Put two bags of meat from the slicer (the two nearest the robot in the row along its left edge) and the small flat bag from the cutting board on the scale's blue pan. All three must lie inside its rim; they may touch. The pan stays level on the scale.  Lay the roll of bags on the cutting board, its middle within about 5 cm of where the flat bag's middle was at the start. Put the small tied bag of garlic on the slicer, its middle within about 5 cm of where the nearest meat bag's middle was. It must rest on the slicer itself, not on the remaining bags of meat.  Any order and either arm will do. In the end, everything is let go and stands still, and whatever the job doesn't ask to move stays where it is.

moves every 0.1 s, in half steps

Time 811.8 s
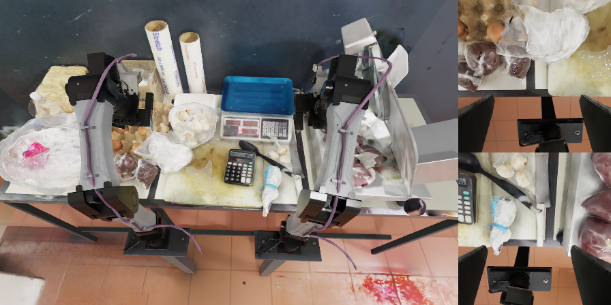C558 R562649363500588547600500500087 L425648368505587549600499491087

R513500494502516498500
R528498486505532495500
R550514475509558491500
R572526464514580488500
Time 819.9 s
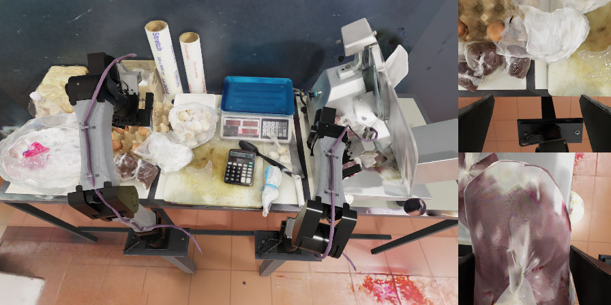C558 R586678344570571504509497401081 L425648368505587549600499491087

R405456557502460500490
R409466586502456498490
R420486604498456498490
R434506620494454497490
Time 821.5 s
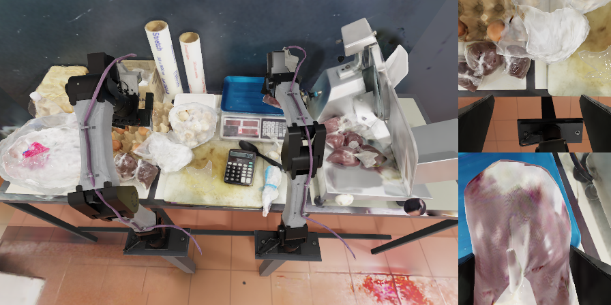C558 R550677433528567569593499463081 L425648368505587549600499491087

R512582615488442498490
R499588587490454503490
R491592561489464504490
R487580534491474505490
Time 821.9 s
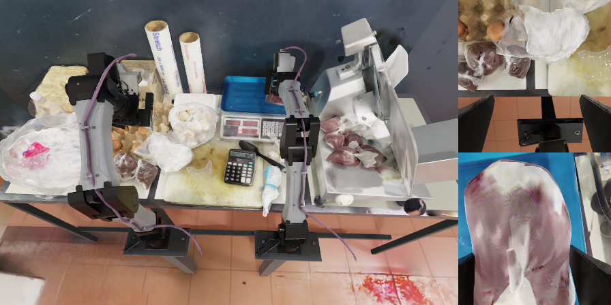C558 R552689446518570569598496478081 L425648368505587549600499491087

R490564525495482505490
R496546514497488506490
R499542506497490506490
R500544500495490505490
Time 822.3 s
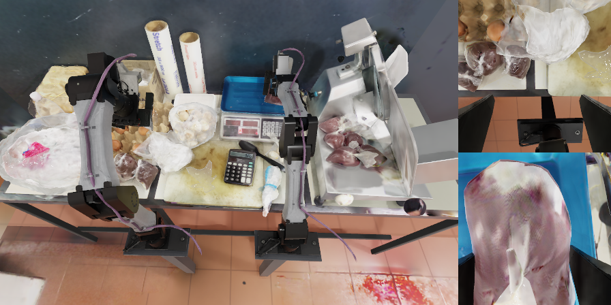C558 R551692450516568571598497482081 L425648368505587549600499491087

R499550494491490505490
R499548490487490504514
R499540492489490504507
R501538494491490505506
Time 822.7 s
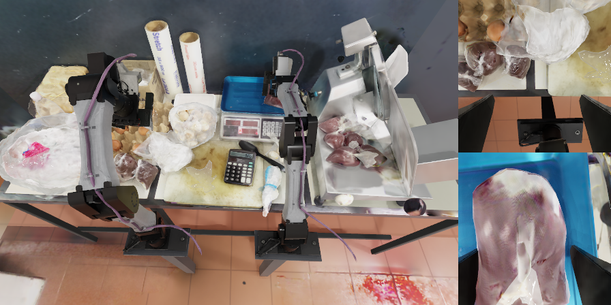C558 R551693450515568572598497482086 L425648368505587549600499491087

R501538494491492505500
R501538492491492505500
R501538492489494504500
R501540490489494504500
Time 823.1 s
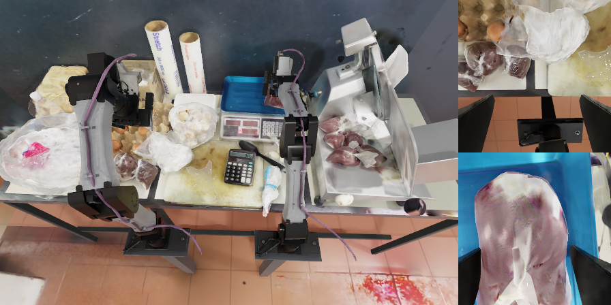C558 R551693450513568572599498484086 L425648368505587549600499491087

R501538490490496503500
R501536490490496501500
R501534492492498501500
R501530492492500501500
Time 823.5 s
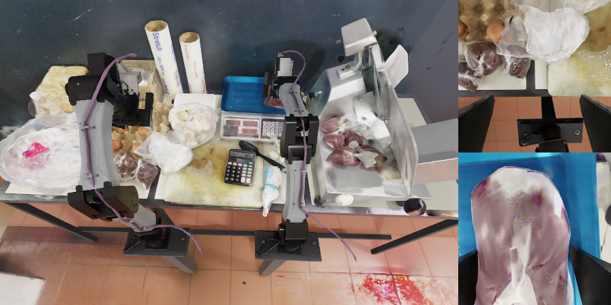C558 R551695450511570571599499486086 L425648368505587549600499491087

R501522494
R501518496
R498514498
R498510498
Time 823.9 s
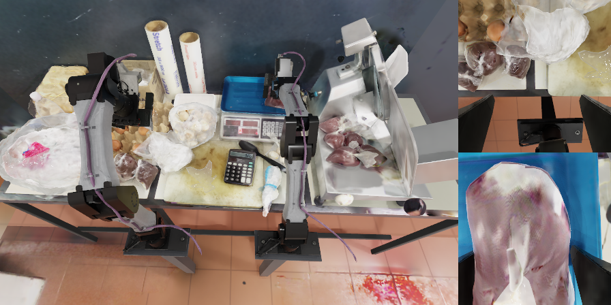C558 R551697449511570570599499486087 L425648368505587549600499491087

R498508498
R498508498
R498508498
R500508498
R500508498
R498508500
R498508498
R500506500
R500508500
R500506500
R500506500
R500506500
R500506500
R500506500
R500506500
R500506500
R499502504
R499498508
R498488514502500500500
R497480518
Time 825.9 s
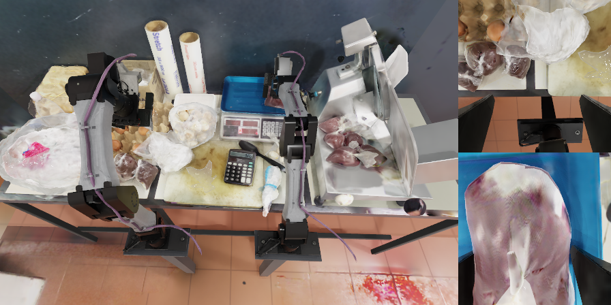C558 R551697450511572568599498486087 L425648368505587549600499491087

R497454520508500499500
R497426520514500498500
R495382518523498497500
R494336513531498496500
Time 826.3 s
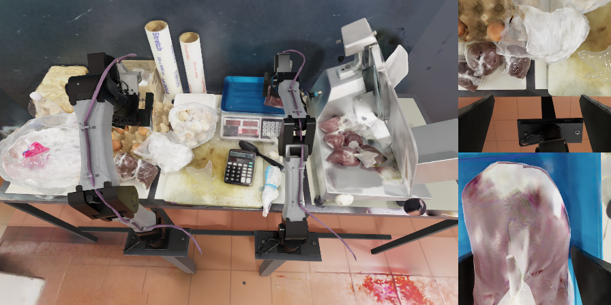C558 R551696449512575565599497485087 L425648368505587549600499491087

R490308497539498496500
R491292480545498494500
R491300436539502496500
R493290408537504495500
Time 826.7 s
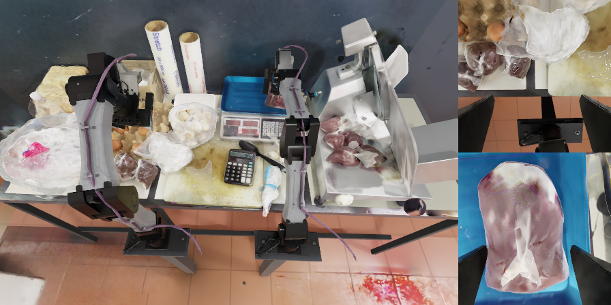C558 R551689445512573567599497485087 L425648368505587549600499491087

R517304383535520495500
R539328372535536497500
R557368359531550496500
R570394355529558496500
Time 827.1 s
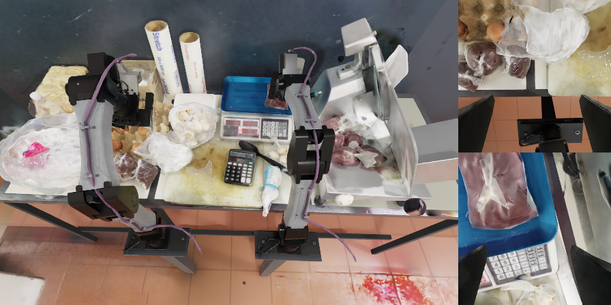C558 R555675424524571567596494471087 L425648368505587549600499491087

R578412354529564496500
R582418354531568496500
R592426354531570496500
R602434353529572496500
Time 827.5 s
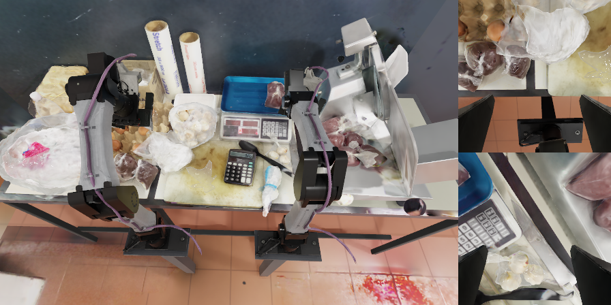C558 R568676396548570552579490440087 L425648368505587549600499491087

R611444361529572494500
R616454369529570492500
R617460374527568492500
R616464373525566492500
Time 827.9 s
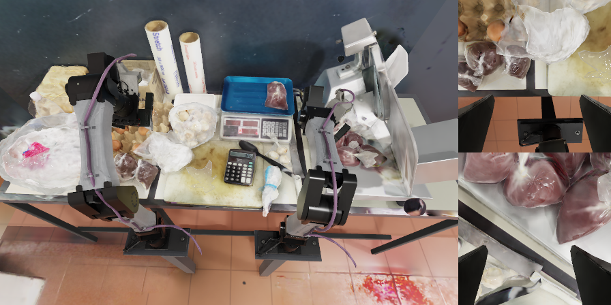C558 R586679373566569531552489415087 L425648368505587549600499491087

R596464397525554492500
R577466416526544490500
R541460451524524489500
R521452479524512489500
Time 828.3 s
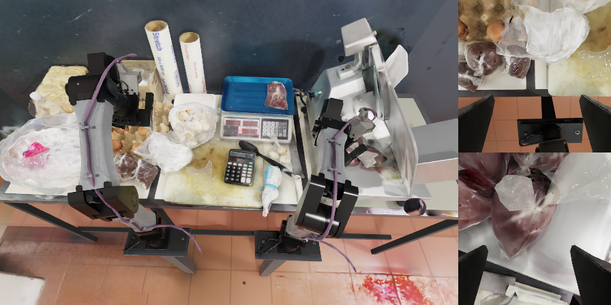C558 R597682360571569515532488406087 L425648368505587549600499491087

R508442497524504489500
R508440499524504489500
R508440499524502487500
R508440499524502487500
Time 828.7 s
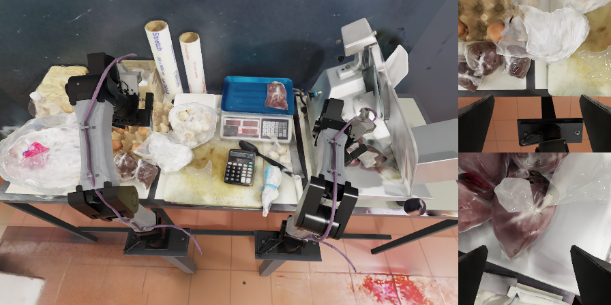C558 R597680360572567517531491405087 L425648368505587549600499491087

R507448497520502489500
R505466495511502494500
R502482498507500497500
R502492502
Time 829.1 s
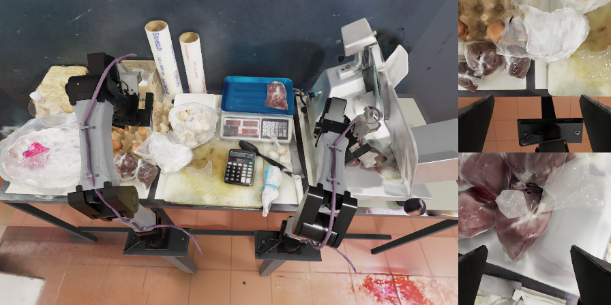C558 R598676359575563520529496404087 L425648368505587549600499491087

R500492502
R498496502
hold
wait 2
R505520507500496500500
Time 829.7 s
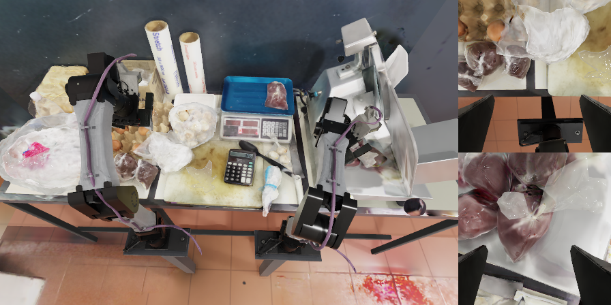C558 R598675360575563521529497404087 L425648368505587549600499491087

R511540510
R515572508493492503500
R515594508491488505500
R517592509489488504500
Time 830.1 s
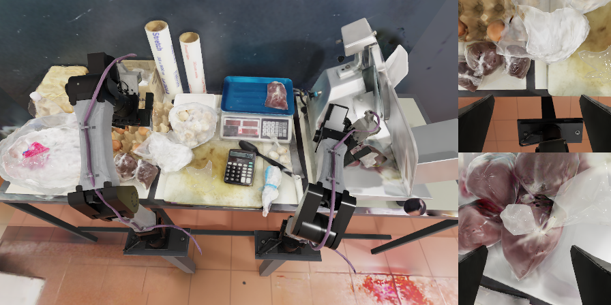C558 R602682363576559526531502405087 L425648368505587549600499491087

R516590504485488506500
R512572502485490508500
R508560501487492506500
R502544502491494507500
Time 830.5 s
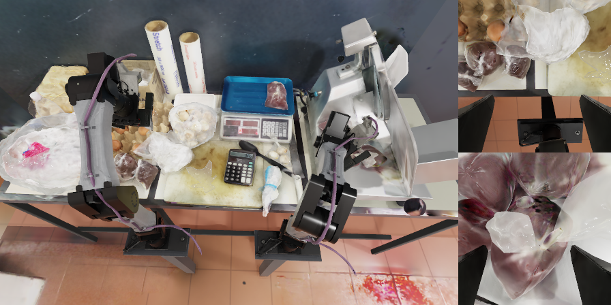C558 R605689364576560526533500406087 L425648368505587549600499491087

R498534500491494507500
R496528497493496505500
R496526499493496505500
R494526499493498505500
